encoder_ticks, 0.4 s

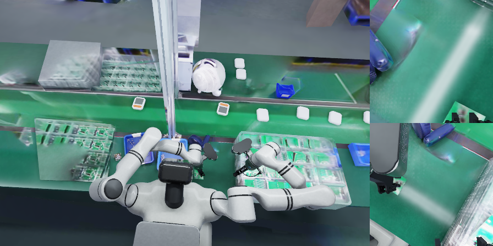R joints 10 47 -93 -126 -90 -85 187, 226 -311 179, 13 9 -99, 57 -82 0, 60. L joints -96 -117 154 63 102 60 -214, 261 -114 25, 10 -15 -98, -85 -52 0, 21. Camera -197 -40 1251, 54 3 -84, 8 -100 2
2157,2587,992,619,1029,1077,4174,60,953,719,3805,2764,3205,2726,-386,21

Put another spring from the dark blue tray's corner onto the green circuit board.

2157,2587,992,619,1029,1077,4174,60,1014,944,3804,3076,3230,2782,-612,21
